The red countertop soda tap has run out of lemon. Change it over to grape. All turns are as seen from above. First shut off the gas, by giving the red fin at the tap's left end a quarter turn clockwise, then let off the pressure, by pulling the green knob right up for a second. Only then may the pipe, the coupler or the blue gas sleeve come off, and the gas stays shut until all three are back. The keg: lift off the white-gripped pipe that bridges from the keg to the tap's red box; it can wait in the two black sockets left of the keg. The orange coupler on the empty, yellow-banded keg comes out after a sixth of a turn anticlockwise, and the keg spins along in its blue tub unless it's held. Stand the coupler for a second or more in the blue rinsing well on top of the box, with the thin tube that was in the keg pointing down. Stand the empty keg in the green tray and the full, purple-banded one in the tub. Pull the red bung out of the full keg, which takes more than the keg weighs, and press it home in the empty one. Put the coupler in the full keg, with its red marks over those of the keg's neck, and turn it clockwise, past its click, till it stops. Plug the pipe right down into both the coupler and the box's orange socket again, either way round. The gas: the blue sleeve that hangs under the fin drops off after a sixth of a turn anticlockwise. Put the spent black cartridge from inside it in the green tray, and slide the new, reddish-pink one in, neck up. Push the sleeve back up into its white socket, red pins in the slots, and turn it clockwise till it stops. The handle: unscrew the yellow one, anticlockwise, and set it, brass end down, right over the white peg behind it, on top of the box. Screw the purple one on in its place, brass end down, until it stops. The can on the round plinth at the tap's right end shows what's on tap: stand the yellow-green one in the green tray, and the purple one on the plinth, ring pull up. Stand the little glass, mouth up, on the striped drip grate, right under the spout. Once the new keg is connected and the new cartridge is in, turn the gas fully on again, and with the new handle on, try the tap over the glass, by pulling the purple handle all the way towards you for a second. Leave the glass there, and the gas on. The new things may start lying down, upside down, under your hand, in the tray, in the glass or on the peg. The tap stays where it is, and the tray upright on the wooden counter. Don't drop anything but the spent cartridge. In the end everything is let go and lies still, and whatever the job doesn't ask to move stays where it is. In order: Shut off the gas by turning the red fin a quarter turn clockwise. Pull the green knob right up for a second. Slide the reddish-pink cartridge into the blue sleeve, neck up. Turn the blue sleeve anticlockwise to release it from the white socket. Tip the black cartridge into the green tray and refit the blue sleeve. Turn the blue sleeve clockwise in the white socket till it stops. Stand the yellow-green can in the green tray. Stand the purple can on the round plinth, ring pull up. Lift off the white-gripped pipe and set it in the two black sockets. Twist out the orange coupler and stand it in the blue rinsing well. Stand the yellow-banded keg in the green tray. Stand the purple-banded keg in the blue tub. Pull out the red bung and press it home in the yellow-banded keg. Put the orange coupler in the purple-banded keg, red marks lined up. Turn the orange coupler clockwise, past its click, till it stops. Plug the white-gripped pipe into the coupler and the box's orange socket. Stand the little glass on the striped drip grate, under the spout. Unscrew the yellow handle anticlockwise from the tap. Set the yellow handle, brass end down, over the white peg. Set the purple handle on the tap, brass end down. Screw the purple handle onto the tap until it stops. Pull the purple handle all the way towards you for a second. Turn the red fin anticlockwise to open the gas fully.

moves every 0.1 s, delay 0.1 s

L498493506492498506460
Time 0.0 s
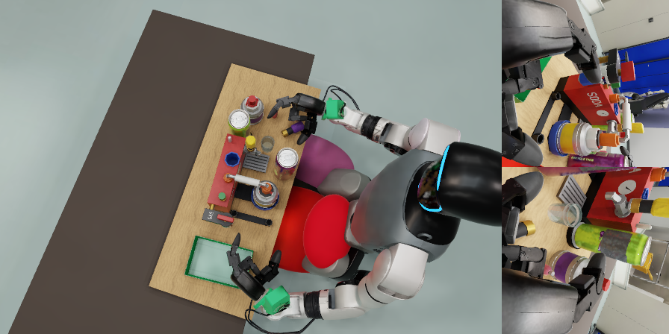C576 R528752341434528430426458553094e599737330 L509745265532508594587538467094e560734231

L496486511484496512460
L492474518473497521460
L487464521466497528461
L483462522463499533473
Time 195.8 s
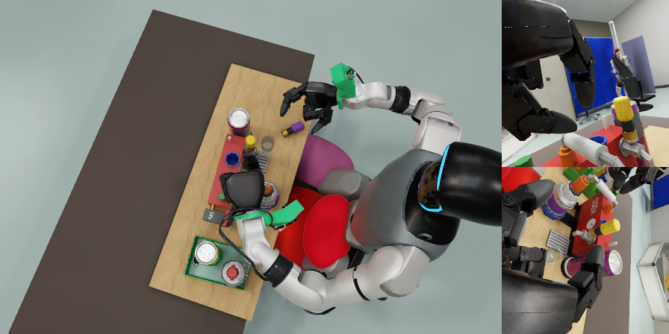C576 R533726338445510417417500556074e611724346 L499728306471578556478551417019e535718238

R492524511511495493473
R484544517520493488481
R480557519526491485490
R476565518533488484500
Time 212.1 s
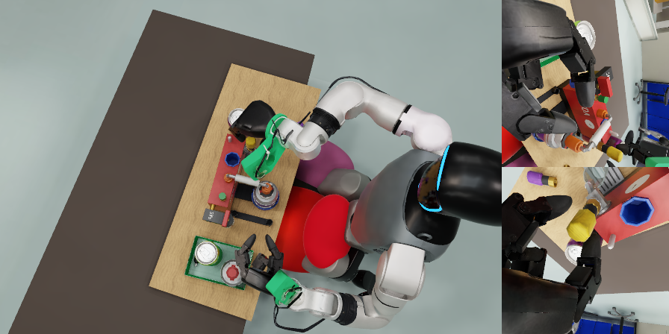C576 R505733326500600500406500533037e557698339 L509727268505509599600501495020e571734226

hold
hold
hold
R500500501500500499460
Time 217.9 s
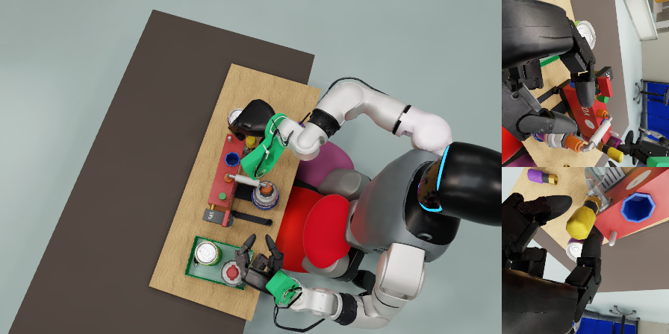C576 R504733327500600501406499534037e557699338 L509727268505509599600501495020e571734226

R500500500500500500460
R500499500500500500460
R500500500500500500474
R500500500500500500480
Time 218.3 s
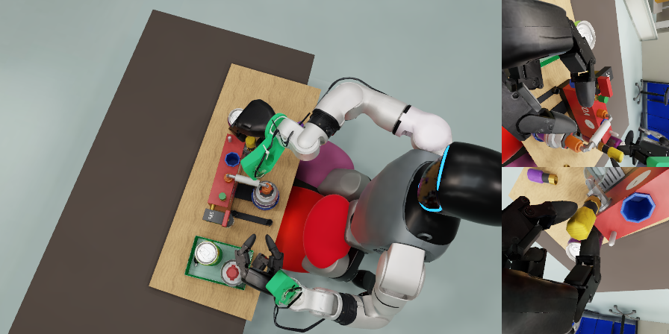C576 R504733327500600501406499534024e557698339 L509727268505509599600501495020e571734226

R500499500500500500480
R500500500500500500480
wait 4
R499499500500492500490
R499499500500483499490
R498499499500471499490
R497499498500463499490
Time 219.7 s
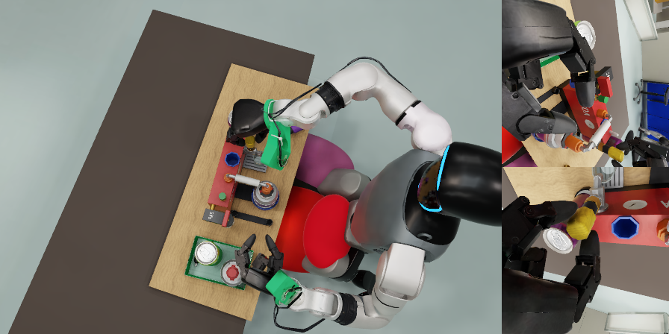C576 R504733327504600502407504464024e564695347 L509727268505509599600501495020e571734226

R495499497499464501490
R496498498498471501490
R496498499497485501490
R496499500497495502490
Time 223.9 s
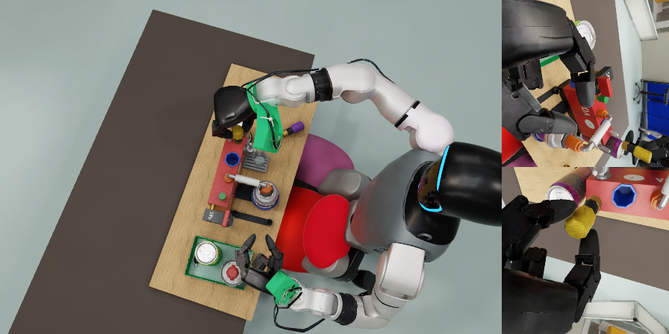C576 R493720329502600497404501473025e559690342 L509727268505509599600501495020e571734226

R490522516499527500490
R497517511501514500490
R499510506502506499490
R500504504
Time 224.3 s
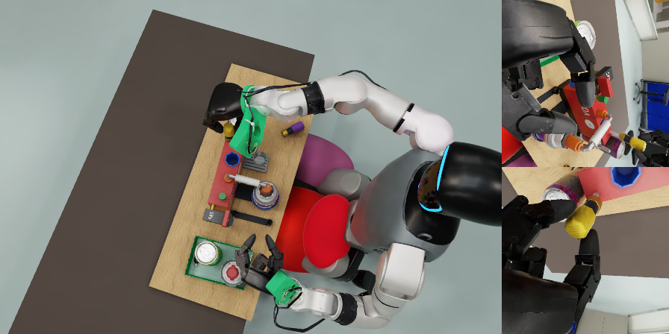C576 R491724332500600494400500497025e556692339 L509727268505509599600501495020e571734226

R501504502
R501504501
R501503502
R501503501
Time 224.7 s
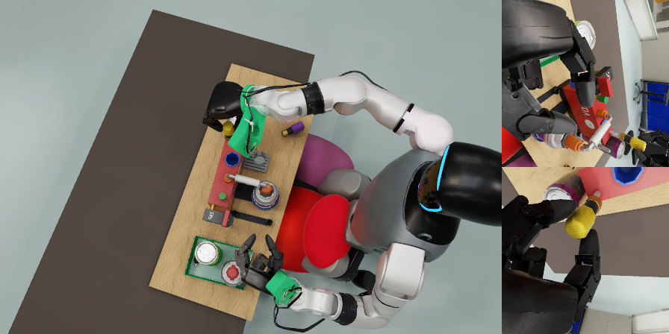C576 R490724333500600495400500498025e556692338 L509727268505509599600501495020e571734226

R501503500
R501503500
R501502499
hold
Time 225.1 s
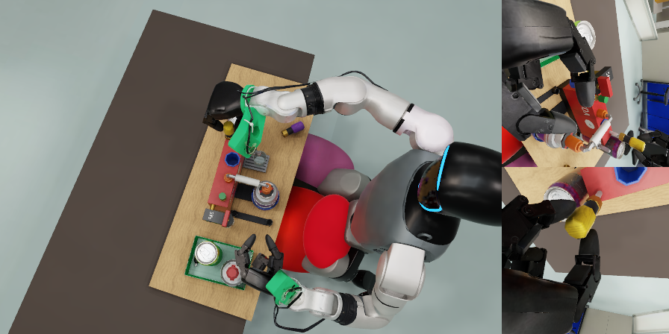C576 R491725333501600497400501497025e556692338 L509727268505509599600501495020e571734226

hold
hold
hold
R500502499504500500490
R500503498509500500490
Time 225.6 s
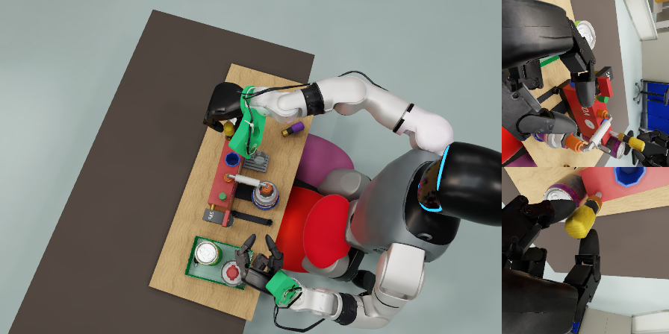C576 R491725332501600498400501497025e556692338 L509727268505509599600501495020e571734226

R500505498508500500490
R499505499504500500490
R498504501
R499506501
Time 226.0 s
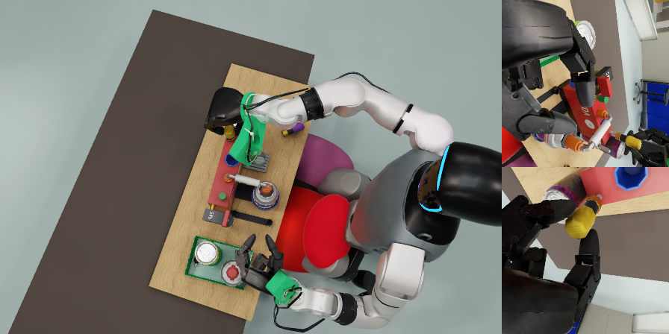C576 R491727332502600504400502496025e556693337 L509727268505509599600501495020e571734226

R500508502
R500507501
R500507500
R499507499
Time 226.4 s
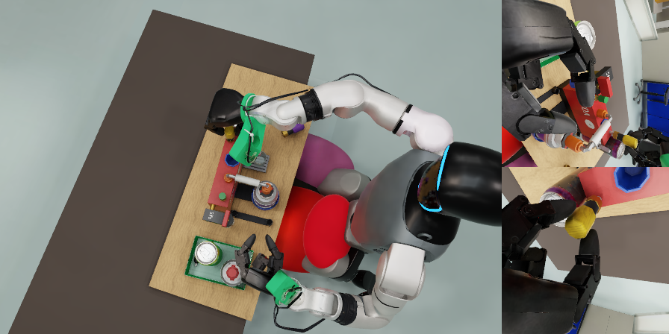C576 R491729332502600504400502497025e556694337 L509727268505509599600501495020e571734226

R499507500
R499507500
R500508500
R500508500
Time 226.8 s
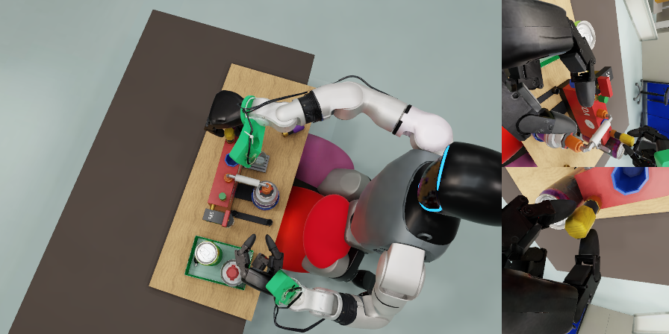C576 R491732332501600504400502496025e555695337 L509727268505509599600501495020e571734226

R500505500
R500502500
hold
hold
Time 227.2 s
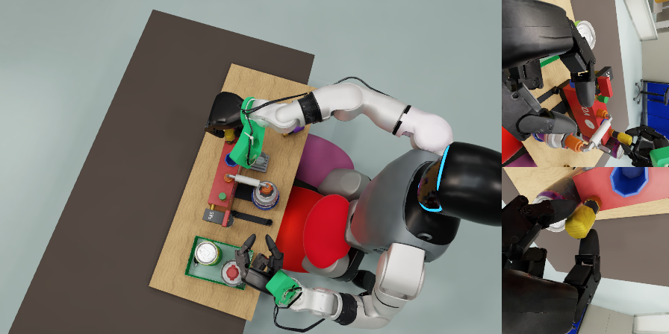C576 R491733332501600504400501496025e555696337 L509727268505509599600501495020e571734226

R500501500500500500520
R500501500500500500520
R500501500500500500516
R500500500500500500510
R500500501500500500508
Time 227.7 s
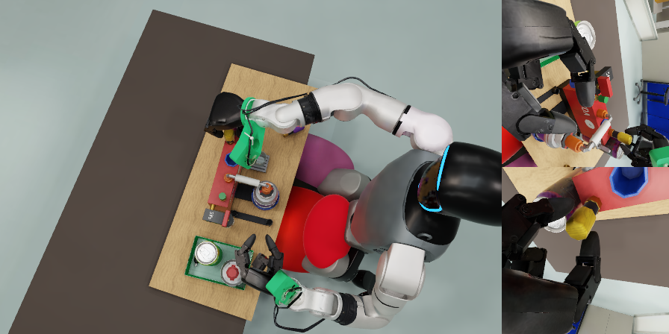C576 R491733332501600504400502496032e555696337 L509727268505509599600501495020e571734226

R500500501500501500506
R500500501500500500506
R500500500500500500505
R500500500500500500505
R500500501500501500505
R500500500500500500505
R500500500500500500505
R500488501500500500505
R500476501499500500505
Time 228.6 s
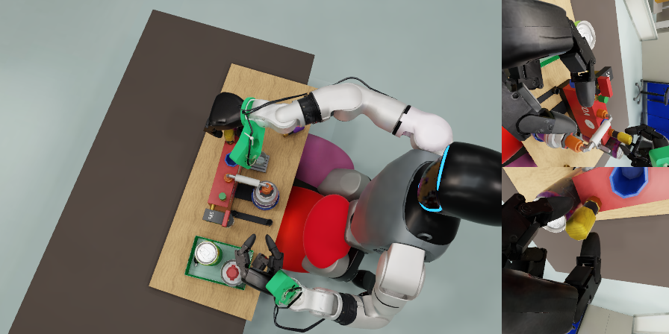C576 R491733332502600504400502497034e556695338 L509727268505509599600501495020e571734226

R512471511495508500505
R524473519492515500505
R539492524489521502505
R547510523489523505505
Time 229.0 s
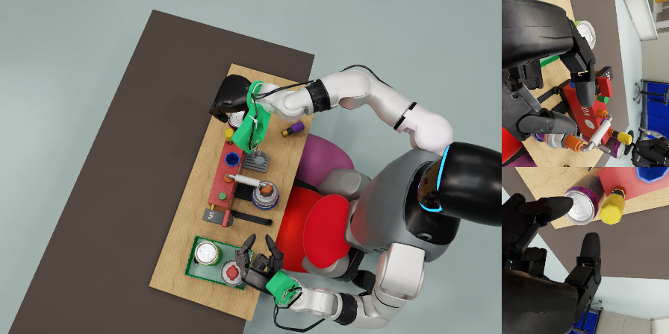C576 R501726342501600496402502518034e564696346 L509727268505509599600501495020e571734226

R549524520491521508505
R546525518493519512500
R543526519494519514500
R540526520495520515500
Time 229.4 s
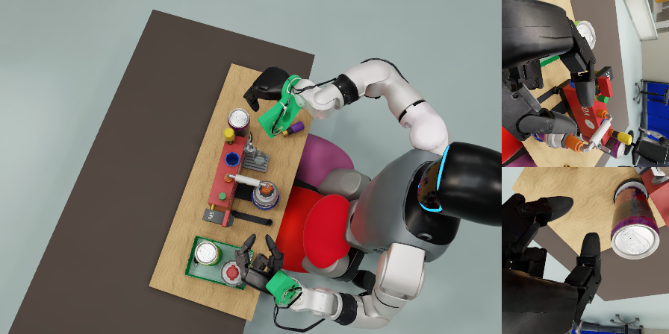C576 R518739350493599489409498541034e578706353 L509727268505509599600501495020e571734226

R538526519494523515500
R537527520494525514500
R536530514493529510500
R535533510492531507500
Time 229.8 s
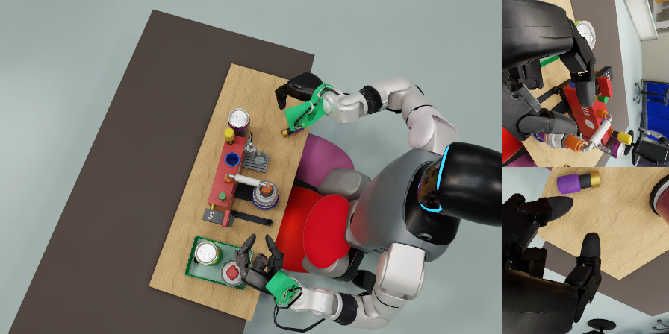C576 R534754355478596484426495567034e594721349 L509727268505509599600501495020e571734226

R529531503493528504500
R525529499495524501500
R514515500498514500500
R508506501500506499500
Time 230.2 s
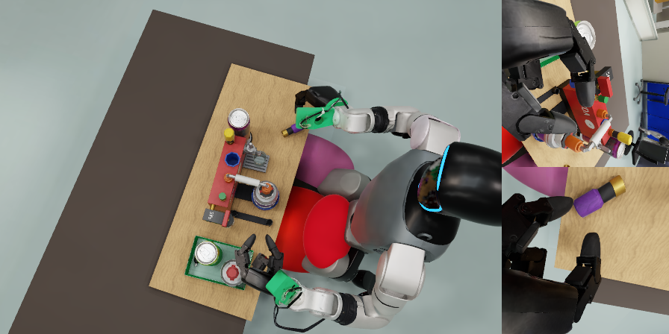C576 R542764354471594482450501587034e600732340 L509727268505509599600501495020e571734226

R503500502
R502501499
R502500499
R502500498
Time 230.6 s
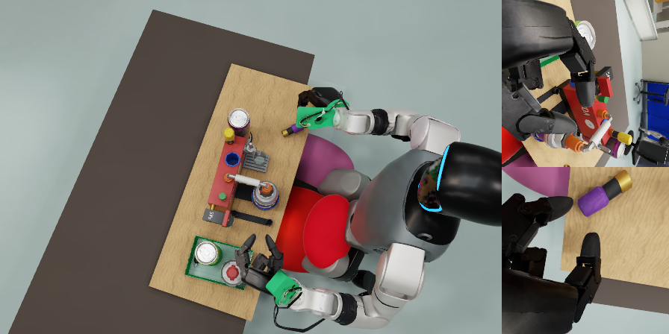C576 R543764355471594483451500587034e601732338 L509727268505509599600501495020e571734226

R501500498
hold
R500500498
hold
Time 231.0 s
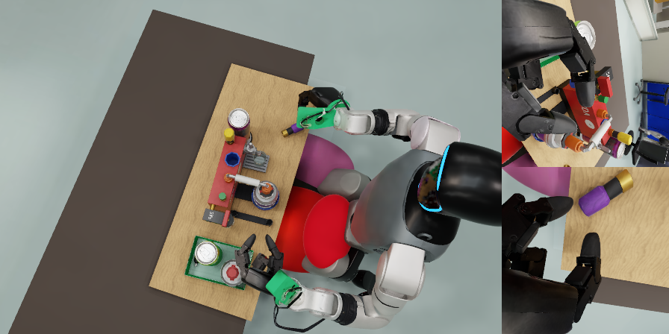C576 R543764354471594484450500587034e601732338 L509727268505509599600501495020e571734226

hold
hold
hold
R500503499501502500500
R499506498
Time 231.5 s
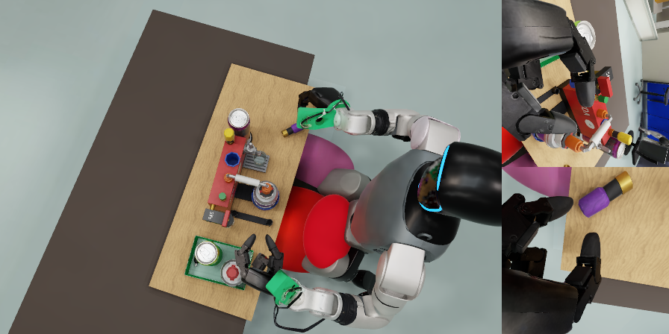C576 R543764354471594484451500587034e601733338 L509727268505509599600501495020e571734226

R498508498501503500500
R498509498500503500500
R498509497500503500500
R498508498501503500500
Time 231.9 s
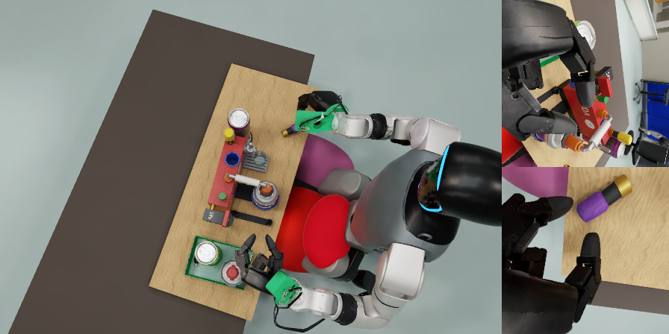C576 R542767353470594485454499589034e600734335 L509727268505509599600501495020e571734226

R498508498501503500500
R498508498
R498508499
R497509499
